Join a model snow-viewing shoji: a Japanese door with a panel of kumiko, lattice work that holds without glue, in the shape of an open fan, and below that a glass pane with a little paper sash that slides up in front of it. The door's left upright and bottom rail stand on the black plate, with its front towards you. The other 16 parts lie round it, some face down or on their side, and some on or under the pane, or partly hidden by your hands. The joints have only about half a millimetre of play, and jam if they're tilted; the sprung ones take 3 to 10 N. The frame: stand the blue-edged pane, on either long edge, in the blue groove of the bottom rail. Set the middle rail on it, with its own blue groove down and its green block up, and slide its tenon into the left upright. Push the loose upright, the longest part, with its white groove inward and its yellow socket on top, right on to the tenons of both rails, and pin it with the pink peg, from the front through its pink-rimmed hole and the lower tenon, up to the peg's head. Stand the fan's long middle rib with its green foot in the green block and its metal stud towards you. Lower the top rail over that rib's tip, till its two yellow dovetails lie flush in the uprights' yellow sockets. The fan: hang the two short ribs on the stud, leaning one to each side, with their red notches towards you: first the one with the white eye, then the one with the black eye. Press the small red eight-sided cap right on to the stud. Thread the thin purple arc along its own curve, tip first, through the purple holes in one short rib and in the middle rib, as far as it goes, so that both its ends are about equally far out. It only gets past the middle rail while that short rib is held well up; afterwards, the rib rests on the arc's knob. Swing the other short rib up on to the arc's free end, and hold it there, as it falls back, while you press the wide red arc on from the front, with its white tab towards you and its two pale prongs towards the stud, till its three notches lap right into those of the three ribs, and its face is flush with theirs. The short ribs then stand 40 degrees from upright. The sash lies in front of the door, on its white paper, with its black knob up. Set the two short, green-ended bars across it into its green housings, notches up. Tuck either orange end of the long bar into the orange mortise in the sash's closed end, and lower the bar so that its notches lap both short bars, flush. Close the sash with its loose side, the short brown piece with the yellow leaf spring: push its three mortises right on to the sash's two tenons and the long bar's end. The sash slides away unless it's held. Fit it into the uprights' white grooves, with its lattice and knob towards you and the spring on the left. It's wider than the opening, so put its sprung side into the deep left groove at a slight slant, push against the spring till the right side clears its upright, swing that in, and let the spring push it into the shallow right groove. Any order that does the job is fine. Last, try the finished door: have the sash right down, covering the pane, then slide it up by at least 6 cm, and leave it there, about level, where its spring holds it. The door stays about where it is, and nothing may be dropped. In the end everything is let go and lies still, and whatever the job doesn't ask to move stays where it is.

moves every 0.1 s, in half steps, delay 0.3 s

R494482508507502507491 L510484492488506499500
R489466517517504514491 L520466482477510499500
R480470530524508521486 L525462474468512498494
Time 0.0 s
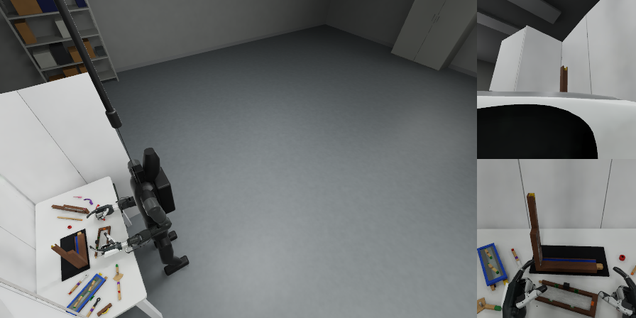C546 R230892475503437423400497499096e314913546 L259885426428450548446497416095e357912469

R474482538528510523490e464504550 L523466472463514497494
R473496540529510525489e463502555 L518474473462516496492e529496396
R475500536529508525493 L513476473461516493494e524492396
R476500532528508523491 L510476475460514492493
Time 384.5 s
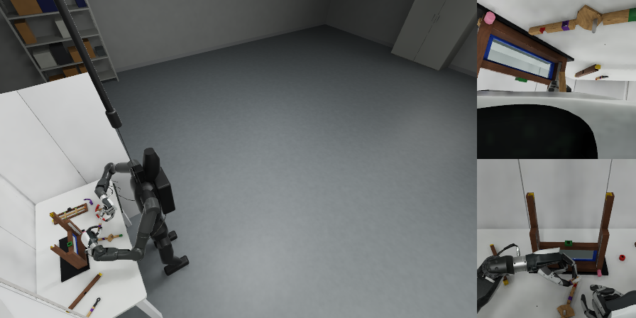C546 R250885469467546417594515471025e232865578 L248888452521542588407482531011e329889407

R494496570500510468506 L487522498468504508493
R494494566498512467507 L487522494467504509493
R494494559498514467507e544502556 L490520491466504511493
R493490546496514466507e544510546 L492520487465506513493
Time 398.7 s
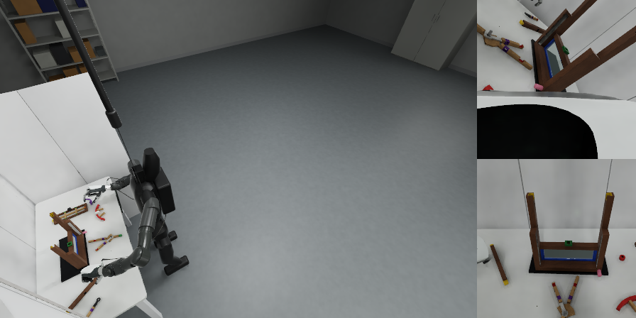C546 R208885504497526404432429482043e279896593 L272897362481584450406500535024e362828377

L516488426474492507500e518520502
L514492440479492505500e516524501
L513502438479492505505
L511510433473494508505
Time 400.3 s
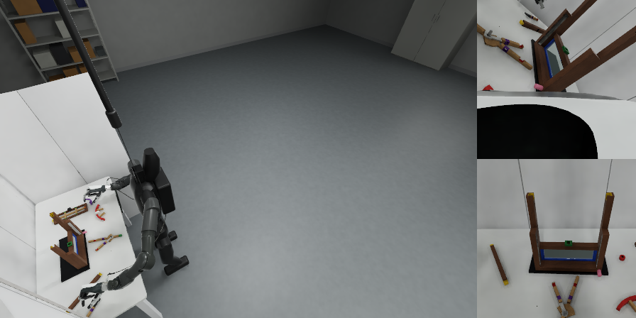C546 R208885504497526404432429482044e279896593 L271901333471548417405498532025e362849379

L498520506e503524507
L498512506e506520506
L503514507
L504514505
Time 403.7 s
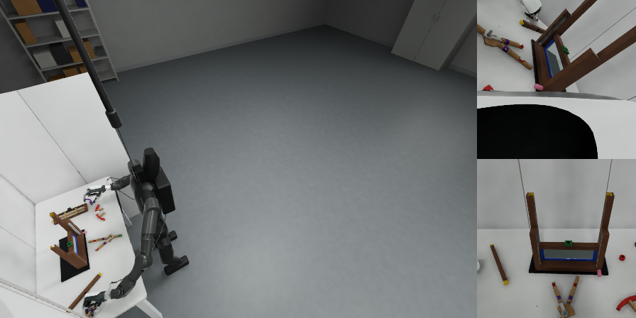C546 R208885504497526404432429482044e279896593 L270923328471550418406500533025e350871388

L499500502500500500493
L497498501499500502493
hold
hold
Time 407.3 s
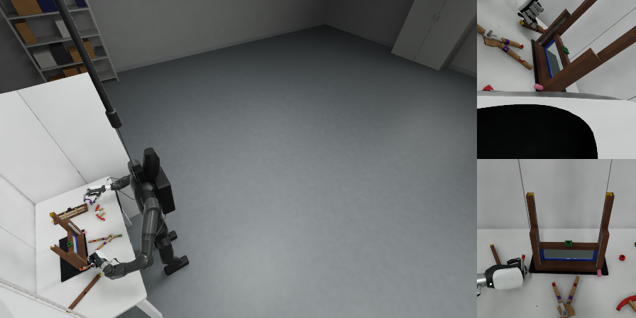C546 R208885504497526404432429482044e279896593 L248909395415534460461509591011e353872388

L541526542509502490493
L533520530506502492493
L529516522506502492493
L525514520506502494493
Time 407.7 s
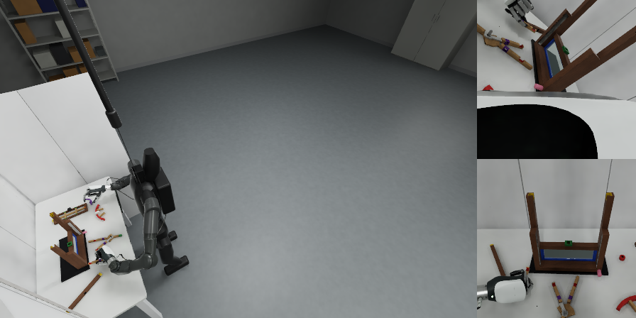C546 R208885504497526404432429482044e279896593 L255914405416542466464504593011e358873389

L522512515506500494493
L520512513503500495493
L515510510503500495493
L514508507
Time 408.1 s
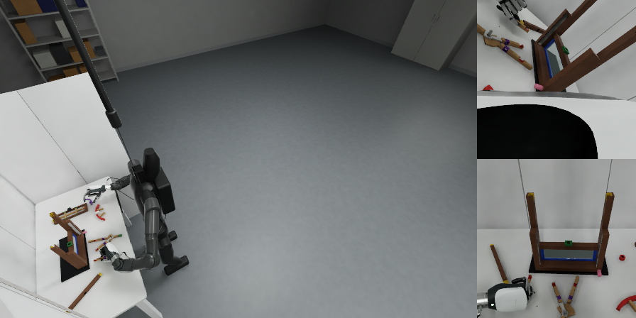C546 R208885504497526404432429482044e279896593 L259916410417546469466501594011e361874389

L514508507
L514508507502500497493
L514508507
L511506502
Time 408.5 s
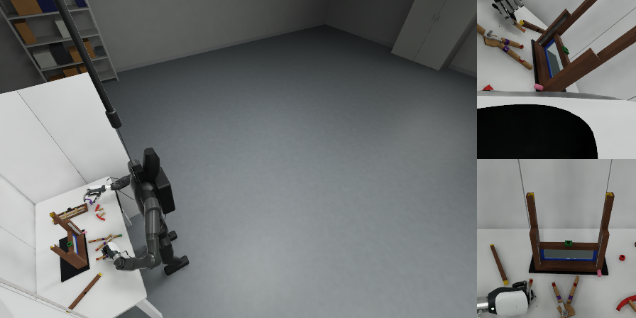C546 R208885504497526404432429482044e279896593 L261917412417548470466500594011e362875390

L508504498
L503502495
L503500495
L502500497
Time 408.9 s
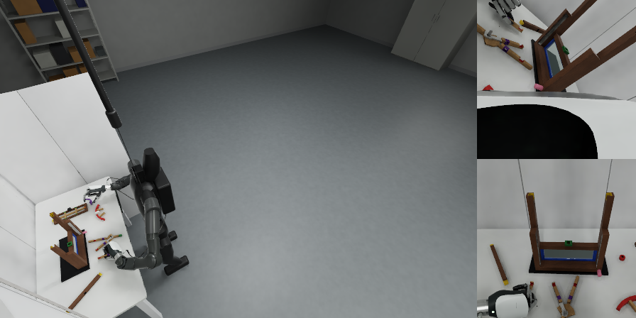C546 R208885504497526404432429482044e279896593 L262918414418549471466499594011e363875390

hold
hold
hold
hold
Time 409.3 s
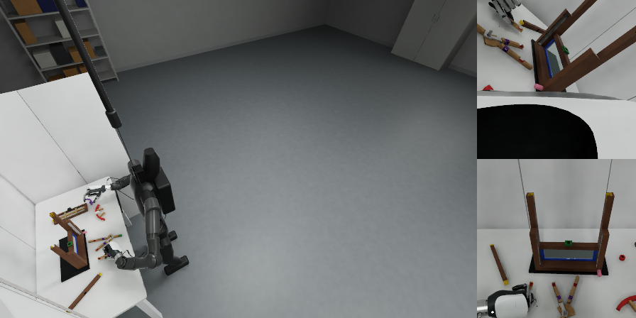C546 R208885504497526404432429482044e279896593 L262918413418549471466500594011e363875390

L498508499501502498493
L496512499
L496514499
L495514504499504502493
L494514506
L492512502
L492504502
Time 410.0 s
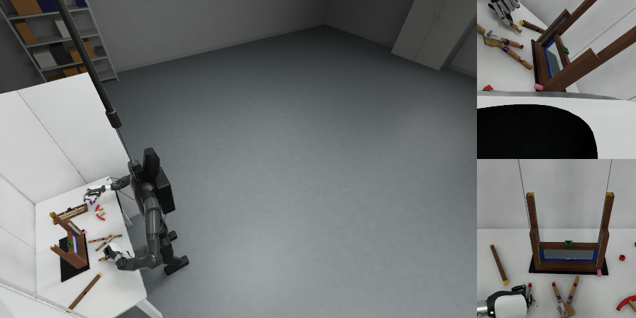C546 R208885504497526404432429482044e279896593 L263921412419551471466500594011e363875390

L495500504
L496500502
L498500503
L496500502
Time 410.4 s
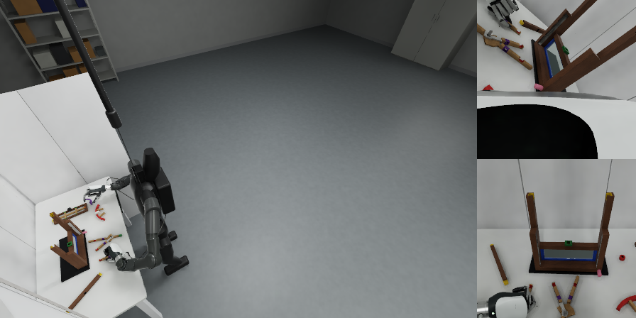C546 R208885504497526404432429482044e279896593 L262923412419551471467500594011e362876391

L496500502
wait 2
L499498502502502501514
L499498502502502501505
hold
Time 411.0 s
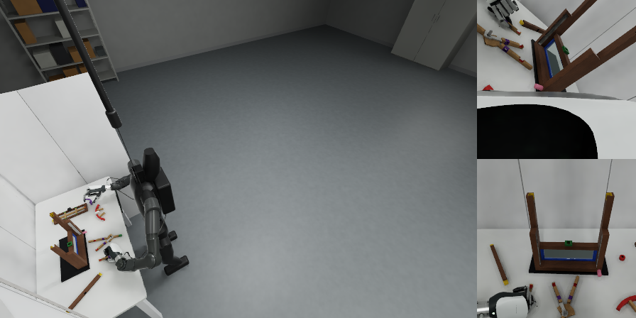C546 R208885504497526404432429482044e279896593 L262923412418550471467500594011e362876391

hold
hold
hold
L506500499498498499518
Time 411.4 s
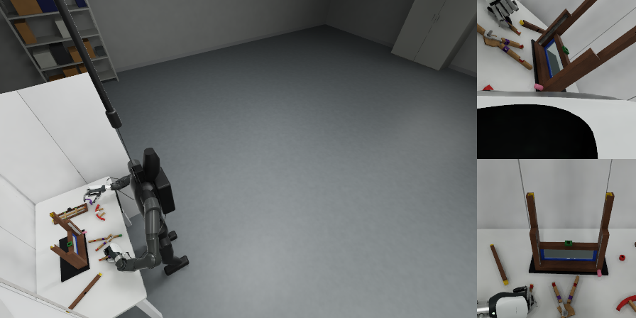C546 R208885504497526404432429482044e279896593 L262923413418550472468500595011e362877391

L511502498499498497518
L510502499499498497511
L509504497499500497505
L516498501
L524492504
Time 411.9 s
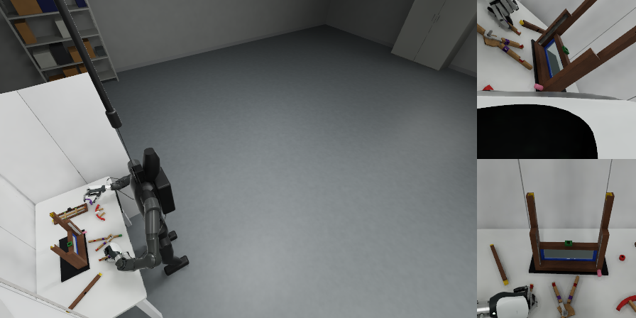C546 R208885504497526404432429482044e279896593 L262922413418549472468500595022e362876391

L541482511
L553478511
L542488506
L526500498
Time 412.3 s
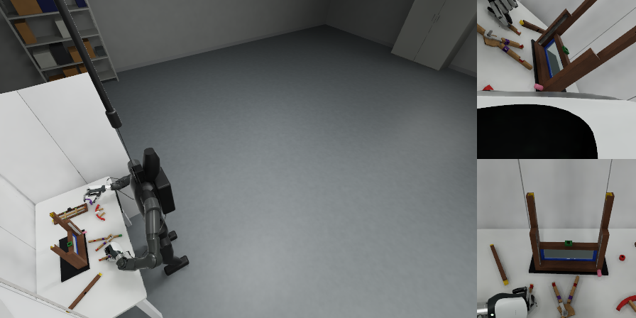C546 R208885504497526404432429482044e279896593 L265920415417549473468500595023e365875390

L511506495
L507504497
L504504498
L504504498
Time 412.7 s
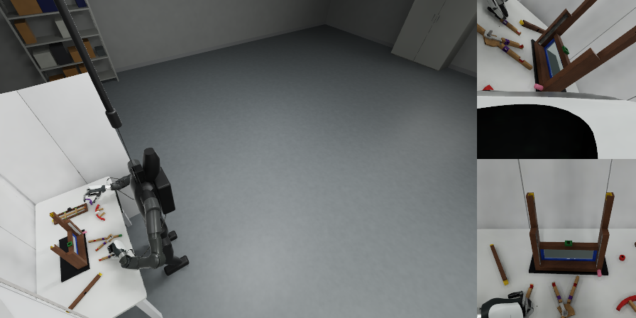C546 R208885504497526404432429482044e279896593 L270918416418550473469500595023e369872389

L504502498
hold
hold
hold
hold
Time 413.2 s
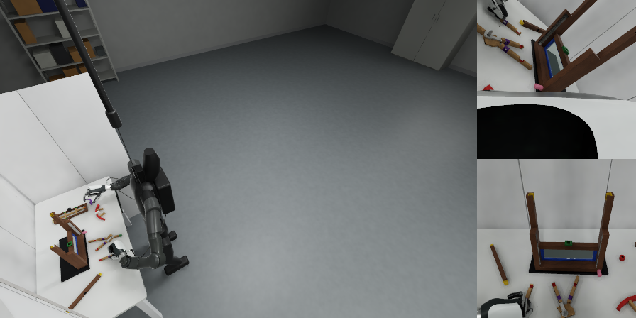C546 R208885504497526404432429482044e279896593 L270918416418551472468500595023e370872390

L510480509511494502506
L519458518521490505506
L517452521527490506508
L509456516529488507507
R505506472503492499500e497516476 L501460510529486507507
R510510442504484498500e484520460 L497462508529488507506
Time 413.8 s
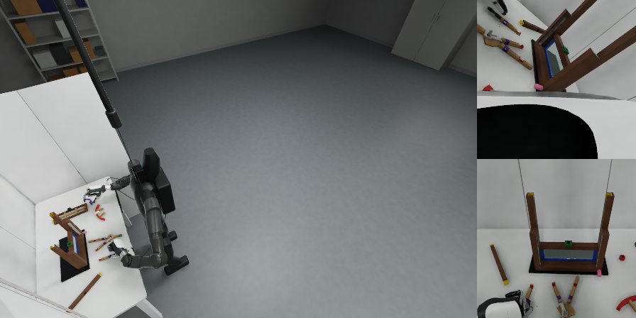C546 R208885504497526404432429482044e279897593 L272912418419553475463487592026e373872390

R507506447501486498500 L498474506519492503505
R509498443503484499500 L498478503517492504506
R514500432507480497500 L496476502521492505506
R517498425507480497500 L496474499520490506505
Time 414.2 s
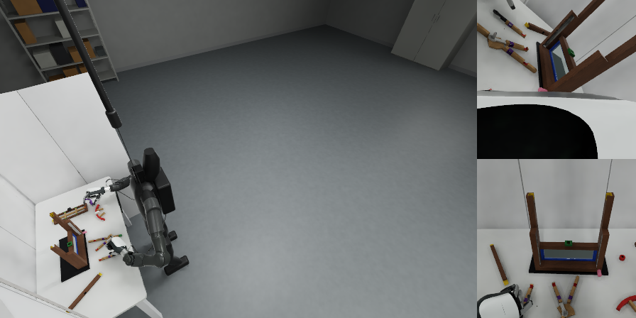C546 R210887498504528404432431477044e277899589 L272905419419555477456470585029e377872391

R520494427508478498500e468512452 L494474498520490506506
R523492426510476499500e467512449 L494474501523490506506
R523486431507478500500 L494476498523490506505e508522517
R526482433509478501500 L495476497523490506506e509524518
